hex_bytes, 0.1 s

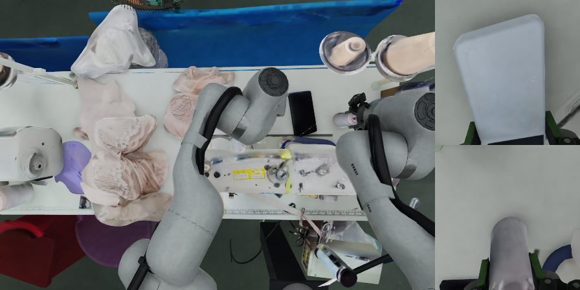R 367 819 37, 3 100 1, 26 0 -96, 43. L 27 886 55, -17 97 -15, 63 -1 -77, 69. Camera 909, -6 100 -6, 100 6 0

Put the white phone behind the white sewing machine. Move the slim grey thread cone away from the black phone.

8027FA806800800800F7A80A804818800800800AD4
